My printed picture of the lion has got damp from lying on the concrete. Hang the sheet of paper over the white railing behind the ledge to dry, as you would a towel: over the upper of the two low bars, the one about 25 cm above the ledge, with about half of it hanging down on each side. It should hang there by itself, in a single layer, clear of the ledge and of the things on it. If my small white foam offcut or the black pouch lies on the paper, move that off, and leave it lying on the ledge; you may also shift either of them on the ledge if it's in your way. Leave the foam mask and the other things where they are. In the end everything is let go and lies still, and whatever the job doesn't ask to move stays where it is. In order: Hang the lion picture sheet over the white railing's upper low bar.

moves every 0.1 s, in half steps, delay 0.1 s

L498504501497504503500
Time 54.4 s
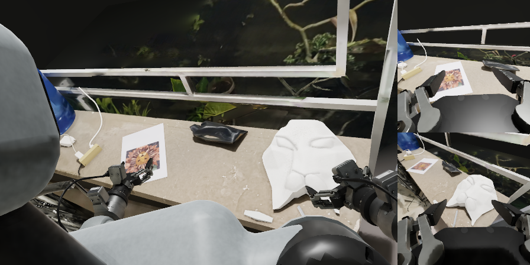C545 R526666349469557576593500538101e532627202 L392667396509529595600499491100e382657233

L494508502494508505500
L487514506491518510492e423484520
L481522508487524516492e399476532
L475528510483528520488
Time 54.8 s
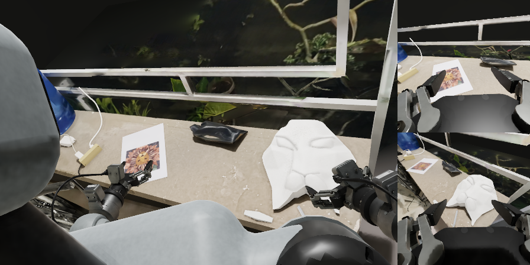C545 R526666349469557576593500538101e532627202 L390670397518536592598504479094e372654237

L481530511481530518492
L475526513483528520490
L478530511483528520493
L478530511483528520489
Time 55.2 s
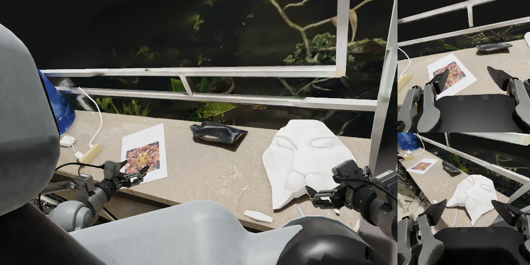C545 R526666349469557576593500538101e532627202 L387676398532551580589512457083e353647247

L476530512483528520492e419444565
L476528512483528520489e427440569
L475530510481530521493
L476532512481530521490
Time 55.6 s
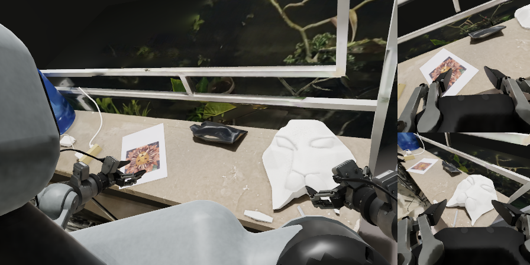C545 R526666349469557576593500538101e532627202 L384683399540566564575517437070e340637260

L475530513483528520493
L475528513481528518489
L473528512481528518492
L472528516483528520489
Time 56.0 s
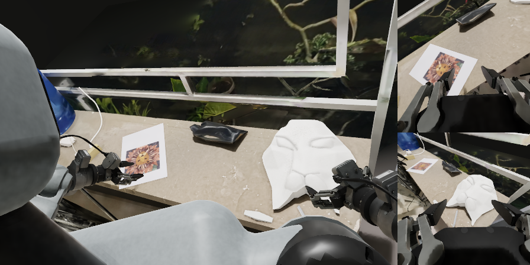C545 R526666349469557576593500538101e532627202 L380689401542579545557516419058e335629275

L473528515483528520493
L477528514481528518490
L476528512481528518492
L477526514484526518489
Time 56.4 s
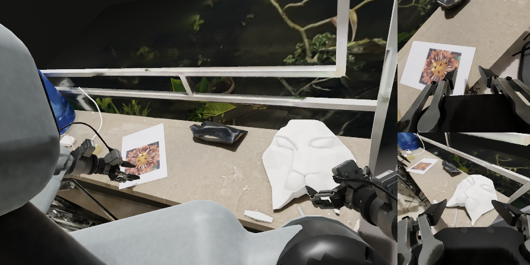C545 R526666349469557576593500538101e532627202 L375695402538589525536511407047e337623291

L479522512487522516492
L484516508489516512495
L485514507489512509493e511470548
L490512506491512508494e510468544
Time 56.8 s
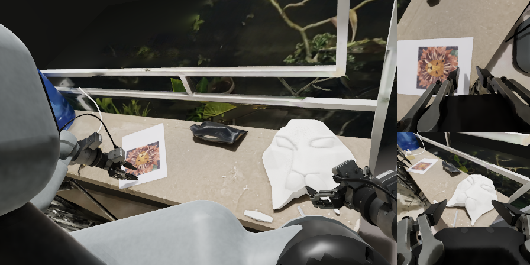C545 R526666349469557576593500538101e532627202 L373699404533594512522505403038e341619303

L485514504492512509500
L487514503492512509500
L491508502495508507500
L493506504495506504500
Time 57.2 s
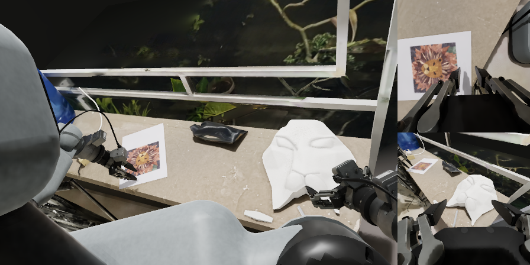C545 R526666349469557576593500538101e532627202 L371702404528596505514502401034e344615310

L491510502494508505500e512474529
L494506502495506504500e505476522
L490500501
L494500499
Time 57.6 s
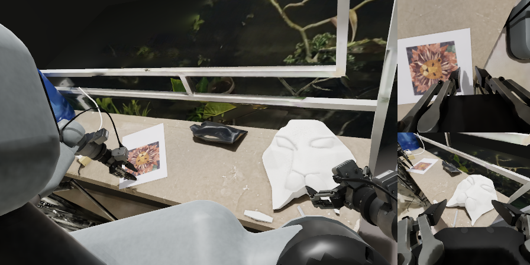C545 R526666349469557576593500538101e532627202 L370703405527596502510499400034e346612314

hold
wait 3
L504506499
L507510496
L507510496
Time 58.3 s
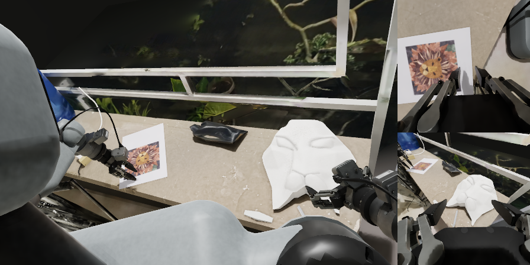C545 R526666349469557576593500538101e532627202 L370703405526596502509499400034e346612314

L508512494
L509514495e493490498
L508514494e492488499
L498510494
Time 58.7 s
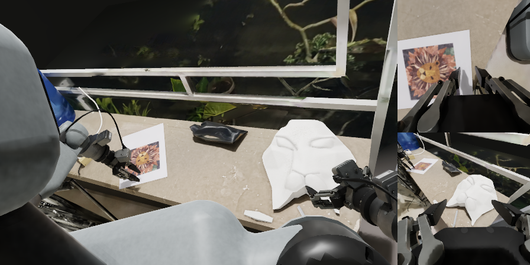C545 R526666349469557576593500538101e532627202 L372706404527596501509499400034e345612314

L502508496
L505508496501498502500
L503514495
L503516495
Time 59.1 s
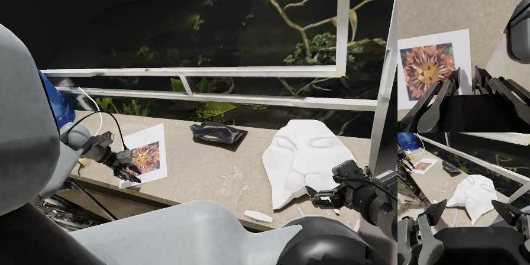C545 R526666349469557576593500538101e532627202 L373707403526597502510500401034e345611314

L502514496e498490504
L502514496e498488507
L492514496
L493512498
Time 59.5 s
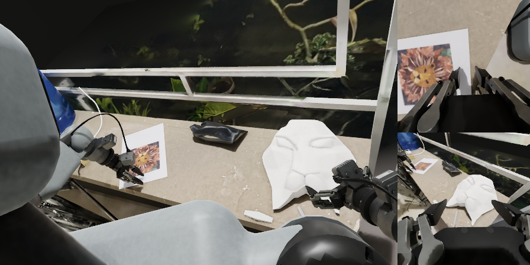C545 R526666349469557576593500538101e532627202 L374710403526597502510499400034e345611314

L497512500
L499516498
L500516497
L497516497
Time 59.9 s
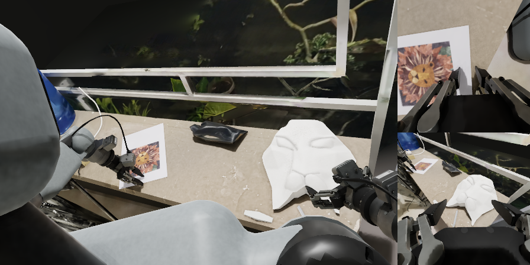C545 R526666349469557576593500538101e532627202 L373711403526597502510500400034e345611315

L500500500
L500500500
hold
hold
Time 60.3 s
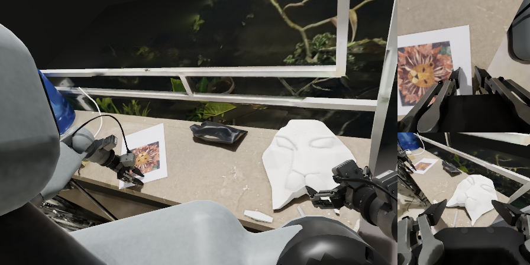C545 R526666349469557576593500538101e532627202 L374711403526597502510500401033e346611315

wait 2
L500500500500500500466
L500500500500500500466
L500502497500500500478
L499502498500500500492
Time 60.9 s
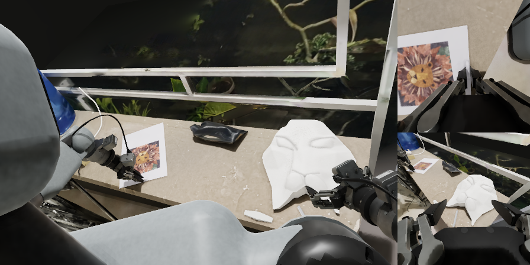C545 R526666349469557576593500538101e532627202 L374711403526597502510500401008e345611315

L499500498500500500492
L499500498500500500492
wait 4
L499484506504500499492
L499470508509500498492
L500442518516500497492
